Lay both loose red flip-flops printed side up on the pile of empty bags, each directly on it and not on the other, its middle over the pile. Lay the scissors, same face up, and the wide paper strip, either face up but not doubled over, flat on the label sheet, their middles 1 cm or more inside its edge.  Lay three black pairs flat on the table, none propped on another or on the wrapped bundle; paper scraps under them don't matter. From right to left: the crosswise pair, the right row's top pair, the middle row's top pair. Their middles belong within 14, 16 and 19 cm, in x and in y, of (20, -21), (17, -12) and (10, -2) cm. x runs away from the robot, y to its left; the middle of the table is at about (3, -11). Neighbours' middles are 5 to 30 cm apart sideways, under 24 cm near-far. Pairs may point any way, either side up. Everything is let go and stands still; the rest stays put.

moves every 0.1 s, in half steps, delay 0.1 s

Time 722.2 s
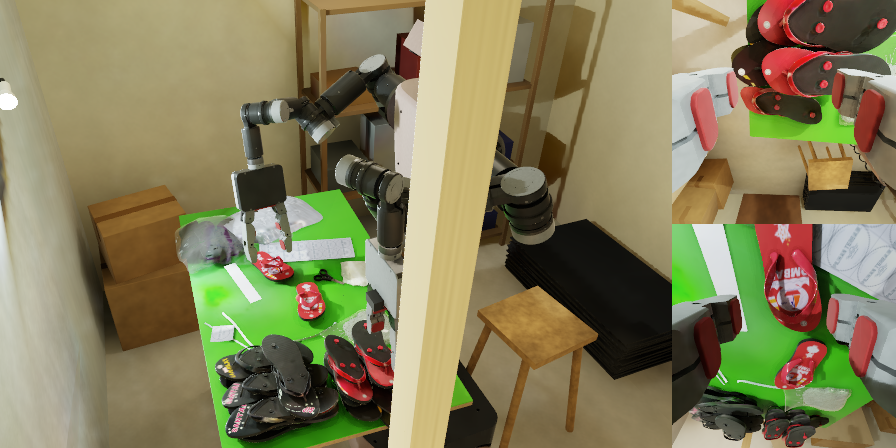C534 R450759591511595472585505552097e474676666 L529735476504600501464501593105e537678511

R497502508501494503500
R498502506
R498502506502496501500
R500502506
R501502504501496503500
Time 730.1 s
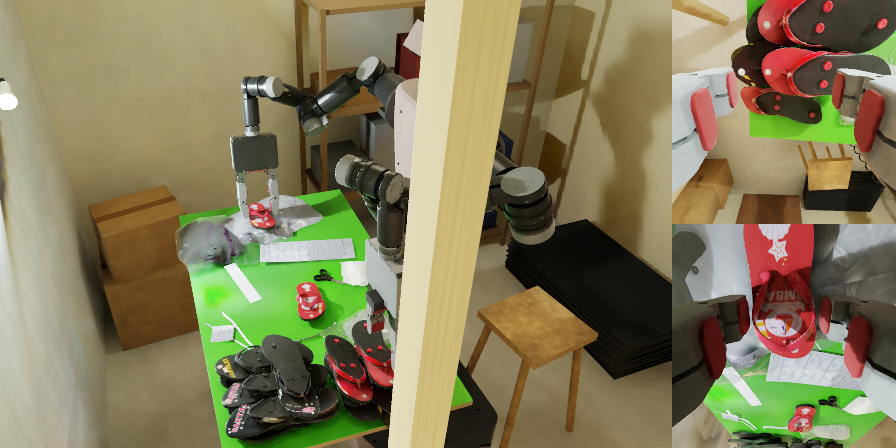C534 R436762652504597475596503528090e472690712 L529735476504600501464501593105e537678511

hold
hold
hold
hold
hold
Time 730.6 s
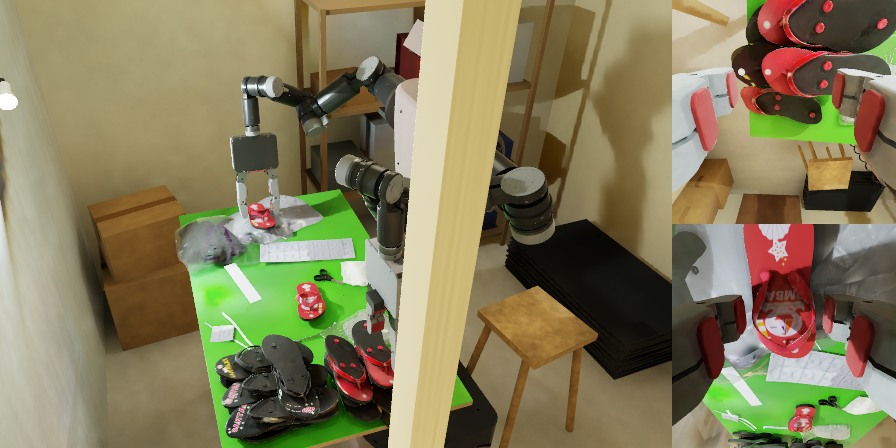C534 R436762652504597475596503528087e472690712 L529735476504600501464501593105e537678511

hold
hold
hold
R500488500500500500512
R499476502500500500509
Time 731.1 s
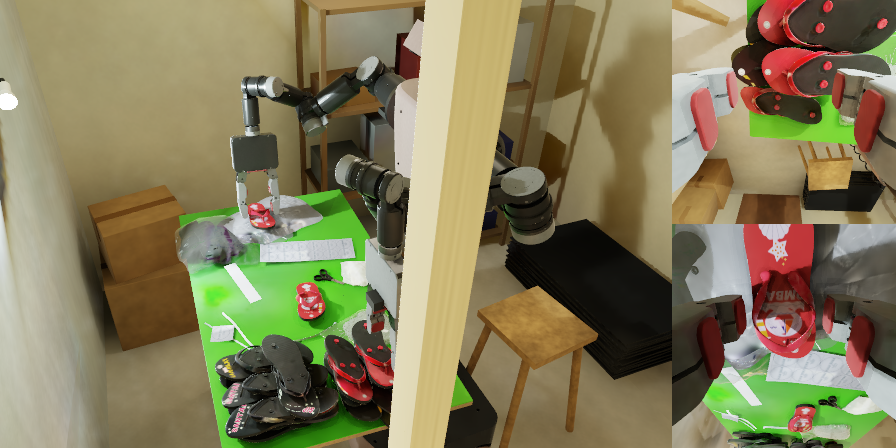C534 R435761652504597475596503528094e472689712 L529735476504600501464501593105e537678511

R499472502
R499472502
R499472502
R499472502
R497472501
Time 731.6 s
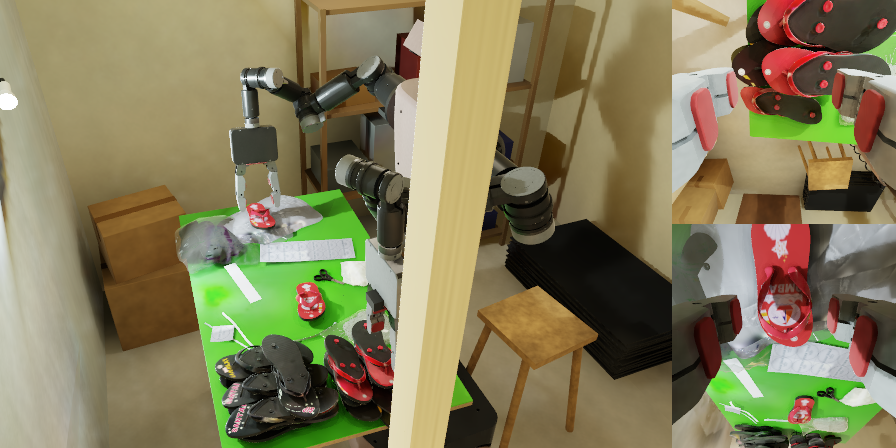C534 R435754653504597475596503528097e471686711 L529735476504600501464501593105e537678511

R497472501
R500484500
R500496500
hold
hold
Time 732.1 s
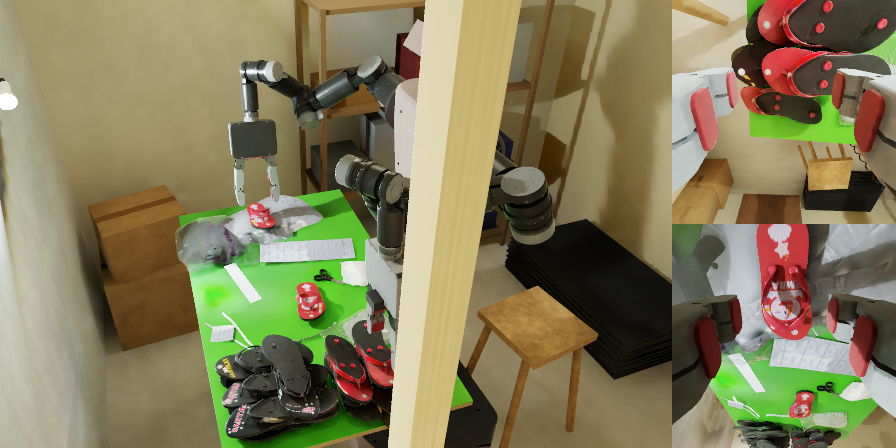C534 R435750653504597475596504528097e470684709 L529735476504600501464501593105e537678511

hold
R506502479e498502489
R524504422495502496500e495508462
R552504359489502494500e493514431
R576498321488500493500e497516409
R593490315486498491500e502512403
R591484344488496493500e505508417
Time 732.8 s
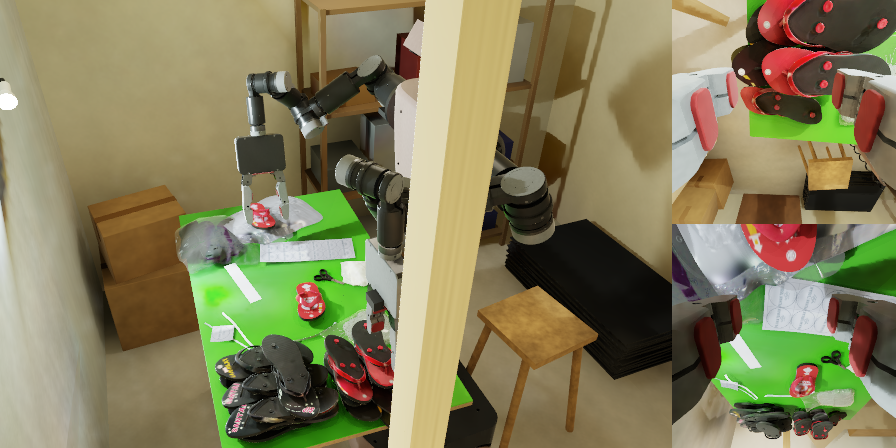C534 R450751618509594466597500525097e469686696 L529735476504600501464501593105e537678511

R564486400493498495500e507504447
R527494461e504502478
R505498493
hold
hold
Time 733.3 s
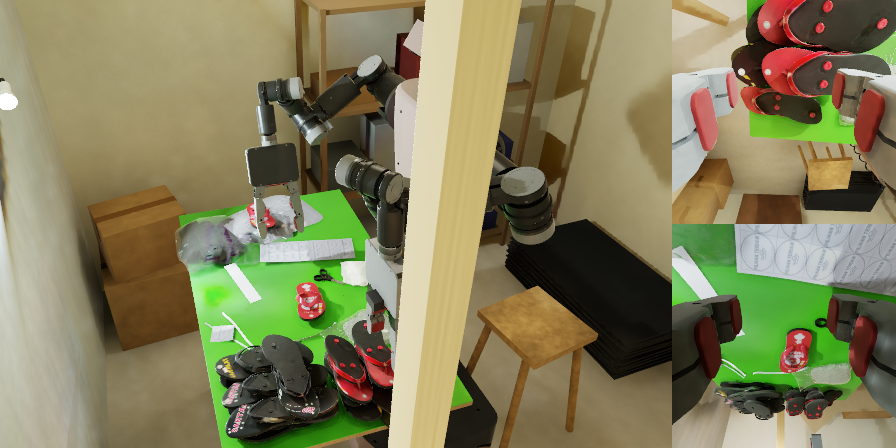C534 R458749605511592463596499526097e471688684 L529735476504600501464501593105e537678511

hold
R508508477496500499500e505508493
R529528421491500495500e514522467
R558550359486500493500e528534436
R584556324482498491500e541540417
R597550323481496493500e548536415
R589534350482496496500e548528428
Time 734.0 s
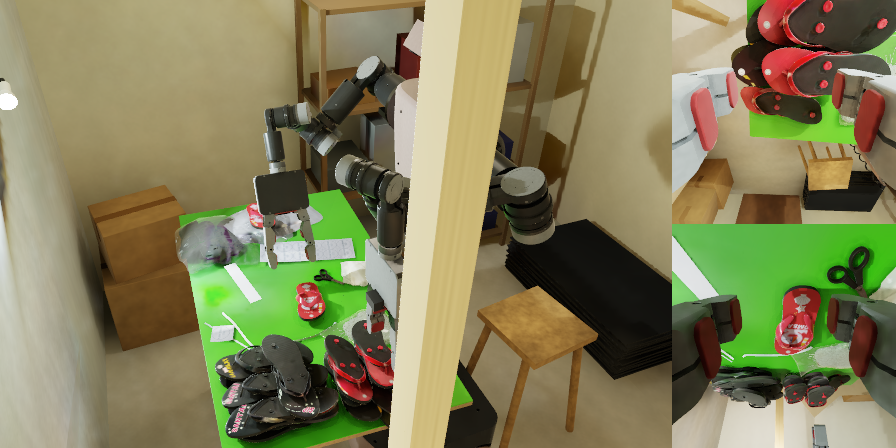C534 R473759569516586451596498527097e476694673 L529735476504600501464501593105e537678511

R560516405488496498500e532516454
R526506463e513504481
R507502494
hold
hold
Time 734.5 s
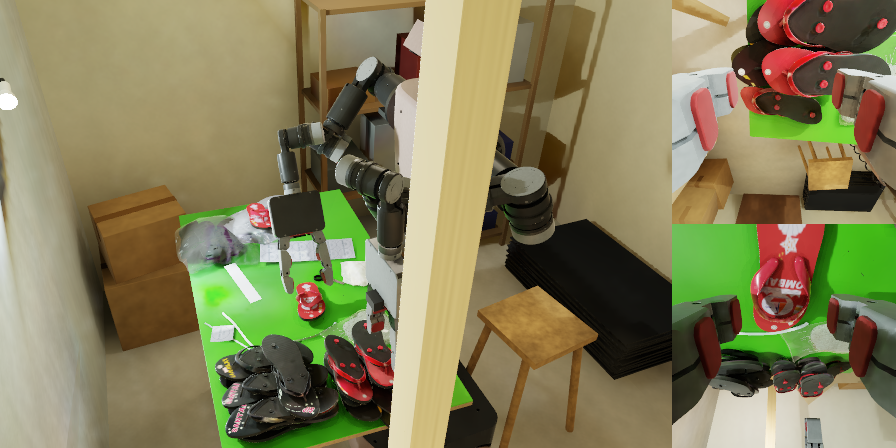C534 R481761557518583447596498529097e482698665 L529735476504600501464501593105e537678511

hold
R499512496
R501522492
R503526491
R503524491
R503524491e517512487
R503524491e517514487
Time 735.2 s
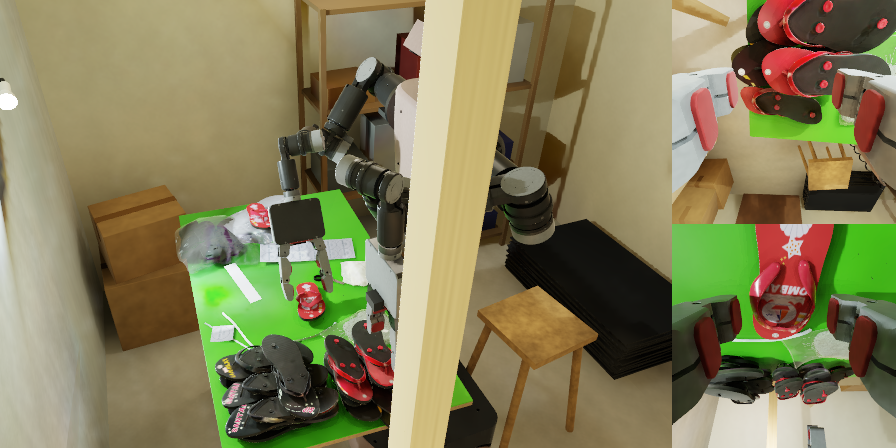C534 R481768555517583447596499529097e484699664 L529735476504600501464501593105e537678511

R505524491
R505522493
R501514496
R501504498502500501460
R500500500502500501460
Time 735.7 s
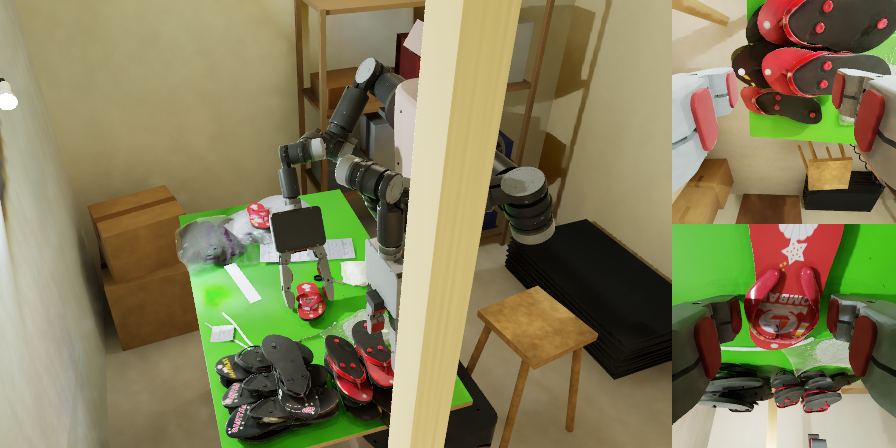C534 R481772554517583447596498529072e486701662 L529735476504600501464501593105e537678511

R501498498499500502460
R500500500500500500460
R502500501500500500460
R500500500500500500460
hold
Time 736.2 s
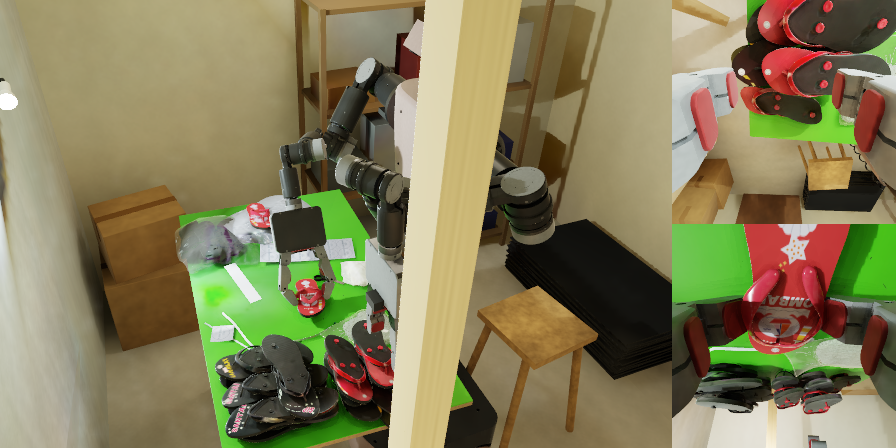C534 R481772554517583447596499528055e486701662 L529735476504600501464501593105e537678511

R500488500
R500476500
R501470498
R500478500
R498478499
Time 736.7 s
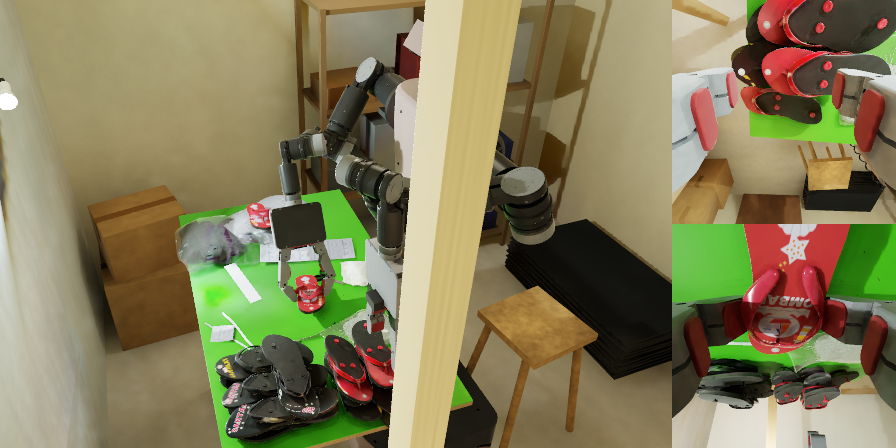C534 R481768554517584448596499529055e485699661 L529735476504600501464501593105e537678511

R500476500
R501472498
R501478498
R500490500
hold
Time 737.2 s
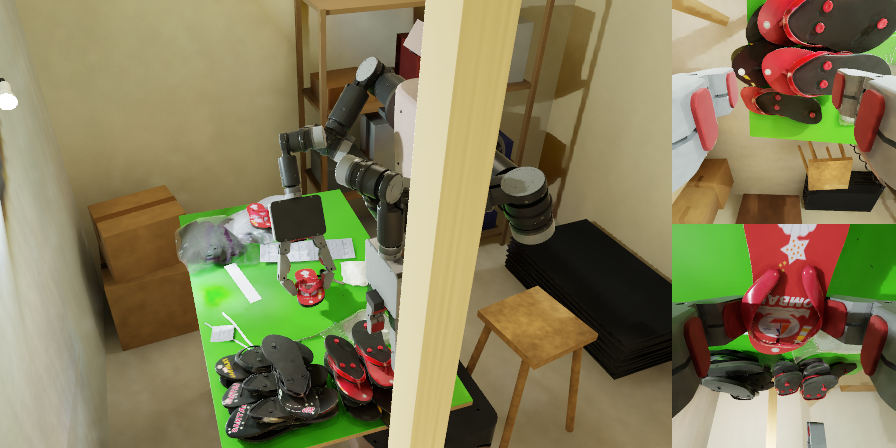C534 R481762554517584448596499529055e484697661 L529735476504600501464501593105e537678511

hold
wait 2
R494502515e497502508
R478508554507502494490e484502526
R459512606513504488490e469498550
R446500646513502483490e460496575
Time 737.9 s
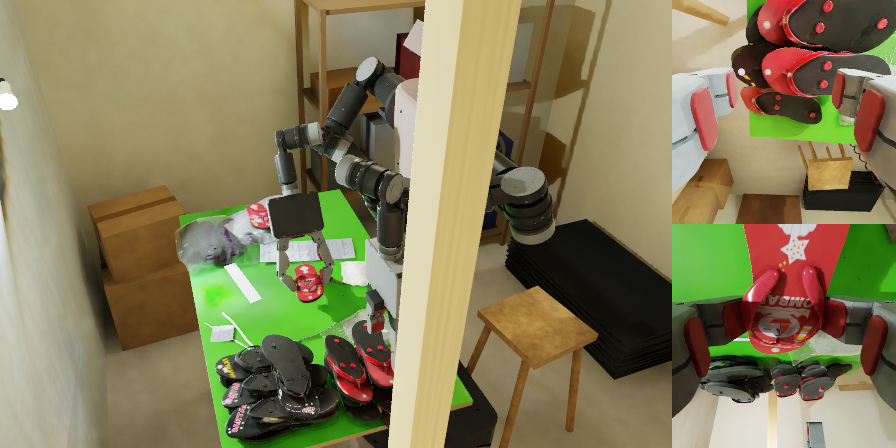C534 R478764566521585452596492527055e481696668 L529735476504600501464501593105e537678511

R443478673510500484490e457490595
R444454686507500486490e458482608
R450432688502496490490e465474613
R458418683498492495490e474468612
R470416668496490501490e485466605
